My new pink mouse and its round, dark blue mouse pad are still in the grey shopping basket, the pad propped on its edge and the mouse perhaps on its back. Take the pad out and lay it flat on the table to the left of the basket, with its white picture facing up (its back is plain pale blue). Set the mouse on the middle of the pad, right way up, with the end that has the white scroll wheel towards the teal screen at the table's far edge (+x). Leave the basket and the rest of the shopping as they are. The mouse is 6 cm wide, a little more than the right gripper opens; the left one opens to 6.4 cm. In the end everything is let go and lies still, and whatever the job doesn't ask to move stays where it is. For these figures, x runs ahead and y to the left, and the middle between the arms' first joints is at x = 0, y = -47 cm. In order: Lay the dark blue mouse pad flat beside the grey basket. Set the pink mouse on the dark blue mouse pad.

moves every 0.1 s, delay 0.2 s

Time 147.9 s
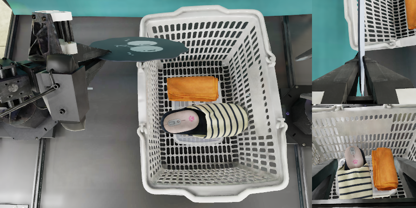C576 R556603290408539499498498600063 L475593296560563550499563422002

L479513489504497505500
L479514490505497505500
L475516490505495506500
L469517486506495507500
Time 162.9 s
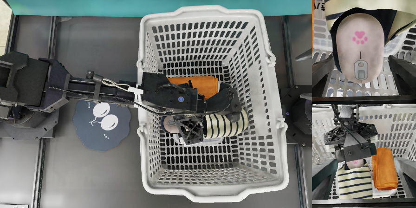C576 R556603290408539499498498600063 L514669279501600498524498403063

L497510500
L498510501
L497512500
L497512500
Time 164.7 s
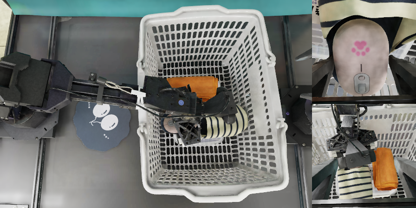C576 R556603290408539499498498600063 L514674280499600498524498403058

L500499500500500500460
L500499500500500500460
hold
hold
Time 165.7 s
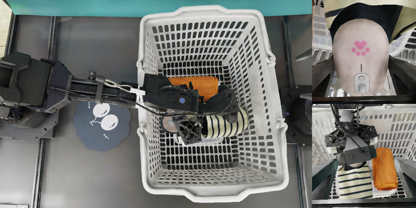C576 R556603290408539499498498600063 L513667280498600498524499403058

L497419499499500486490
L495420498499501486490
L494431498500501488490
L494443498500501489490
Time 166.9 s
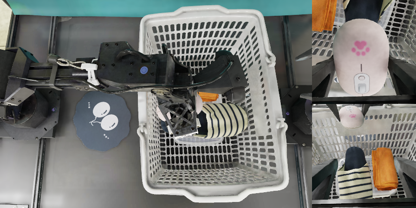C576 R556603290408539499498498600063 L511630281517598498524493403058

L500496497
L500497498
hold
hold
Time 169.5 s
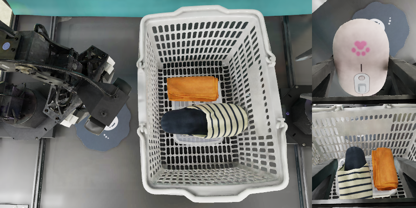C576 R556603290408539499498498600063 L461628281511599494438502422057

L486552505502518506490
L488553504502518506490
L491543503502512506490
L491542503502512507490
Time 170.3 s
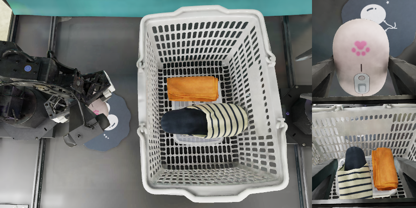C576 R556603290408539499498498600063 L453651281507600495412504452057

L490545503502512507490
L489546503502512508490
L488549502502514508490
L488545502502512508490
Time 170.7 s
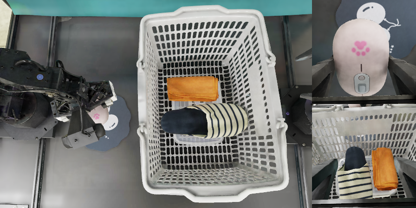C576 R556603290408539499498498600063 L451662281506600497405504468057

L488541501501511507490
L487538501501511507490
L487536501501510507490
L487532501501508507490
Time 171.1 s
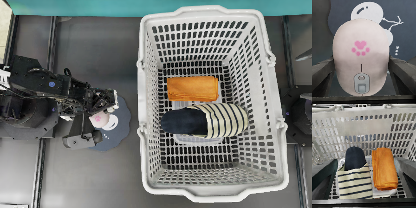C576 R556603290408539499498498600063 L448673282504600498401504485057

L488528501501505507490
L487526500501504508490
L488524500501504507490
L487523500501505507490
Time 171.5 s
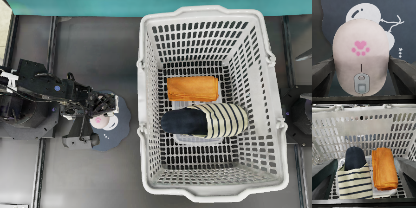C576 R556603290408539499498498600063 L447677282503600499400503491057

L487523501501504507490
L487523501501504507490
L488521501501503507490
L488518500500502507490
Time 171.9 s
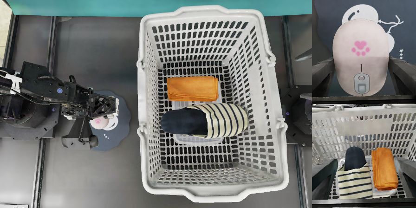C576 R556603290408539499498498600063 L446680282503600500400503497057

L488516500500501507490
L489515500500500507490
L489515501500500507490
L489514501500500507490
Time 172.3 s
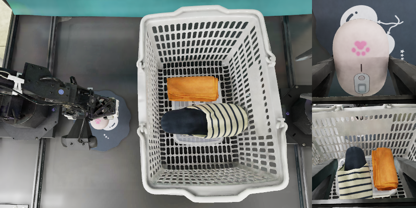C576 R556603290408539499498498600063 L446682282502600500400502499057

L491510500500500505490
L495506501500499503490
L496504501
L498502501
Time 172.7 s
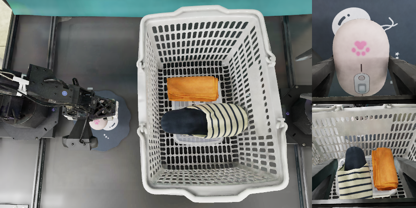C576 R556603290408539499498498600063 L444685282498600500400498499057

hold
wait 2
L499510498
L498520497
L499516497
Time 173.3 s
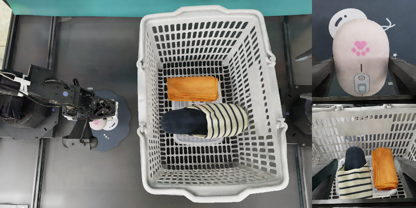C576 R556603290408539499498498600063 L443686282497600500400497499057

L499516496
L499516496
L499516496
L500510497
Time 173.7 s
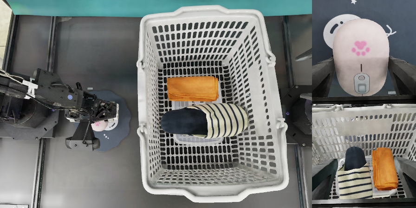C576 R556603290408539499498498600063 L442693281497600500400497498057

L499508498
L500508499
L500509499
L499509498
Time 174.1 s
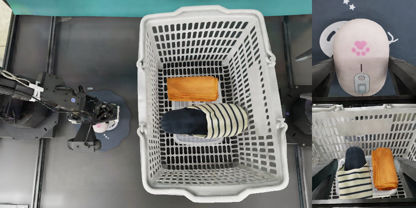C576 R556603290408539499498498600063 L442696281497600500400497498057

L500508499
L500508499
L500506498
L500503498
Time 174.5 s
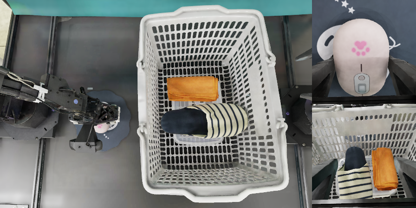C576 R556603290408539499498498600063 L442699281497600500400497498057

L500501499
L499501498
L499501499
L499501499
hold
hold
hold
hold
L500501498
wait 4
L500501498500501500514
L500501498500501500507
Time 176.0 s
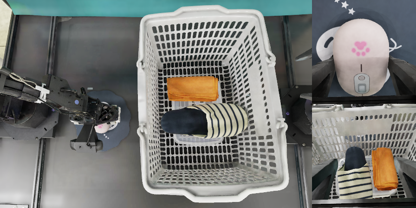C576 R556603290408539499498498600063 L442700281497600500400497498057

L500501499500501500506
hold
hold
hold
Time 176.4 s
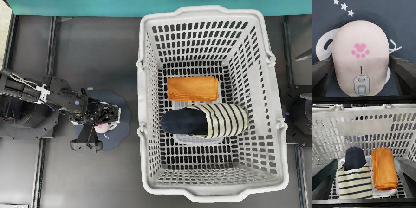C576 R556603290408539499498498600063 L442700281497600500400497499063

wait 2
L500491499
L500482500
L502474500
L505470500
L506461499
L506452499
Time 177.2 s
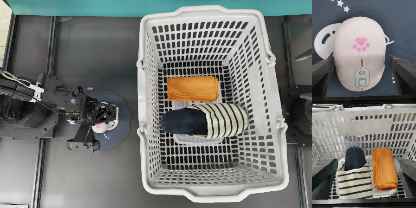C576 R556603290408539499498498600063 L441694281495600500400495499063

L506453500
L505457500
L505472500
L505485500
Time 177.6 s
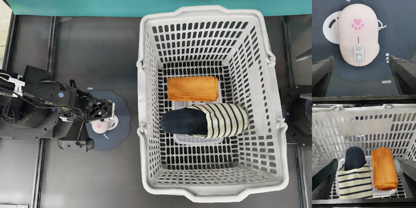C576 R556603290408539499498498600063 L441680281495600500400495499063

L505493500
L506494500
L506494500
L506494500
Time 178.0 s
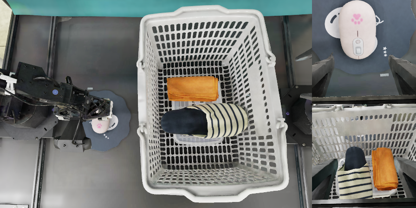C576 R556603290408539499498498600063 L441678281495600500400495499063

L505496500
L503497500
hold
hold
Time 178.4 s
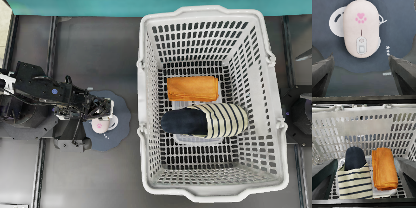C576 R556603290408539499498498600063 L442676281497600500400497500063

hold
hold
hold
hold
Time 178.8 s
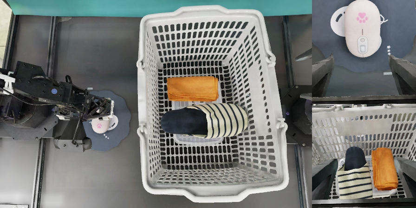C576 R556603290408539499498498600063 L442676281497600500400497500063

hold
hold
hold
hold
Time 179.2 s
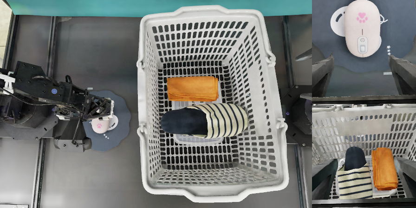C576 R556603290408539499498498600063 L442676281497600500400497500063

hold
hold
hold
hold
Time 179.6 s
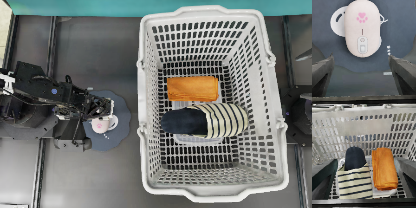C576 R556603290408539499498498600063 L442676281497600500400497499063

done
